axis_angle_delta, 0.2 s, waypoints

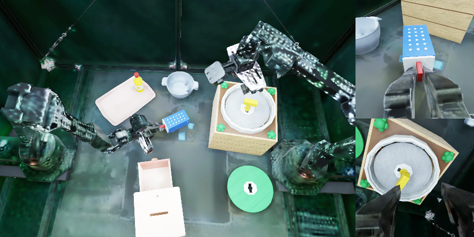R 173 -196 300, 0 -1 -100, 91 41 -1, 59. L 114 50 63, 47 -83 -30, -87 -50 0, 7. Camera -232 -27 927, 41 2 -91, 5 -100 1

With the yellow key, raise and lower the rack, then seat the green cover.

right position: -0.1 -1.1 -0.6; rotation: 0.00 0.05 1.00 10.4; gripper: 6.0
left position: 0.0 0.0 0.0; gripper: 0.0
